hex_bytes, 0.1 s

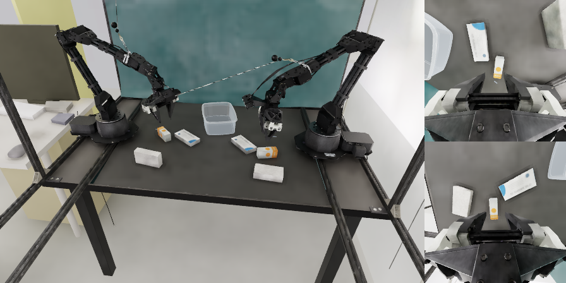R 208 560 896, -15 99 -2, -10 1 99, 47. L -206 561 1030, 16 99 -2, -76 11 -64, 47. Camera 665, 0 55 83, 100 0 0

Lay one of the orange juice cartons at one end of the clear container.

7E67F882C8017CD8034367EB81282E7D97DD82145A
